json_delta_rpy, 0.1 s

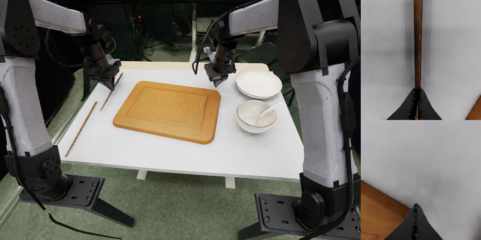R 449 -112 29, 18 9 -98, 40 -92 -1, 0. L 413 321 24, -1 -1 -100, 0 -100 1, 4. Camera -98 -54 465, 62 11 -78, 11 -99 -6

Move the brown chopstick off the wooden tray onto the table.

{"left": {"position": {"x": -0.6, "y": -0.3, "z": 0.1}, "grip": 0.21}}
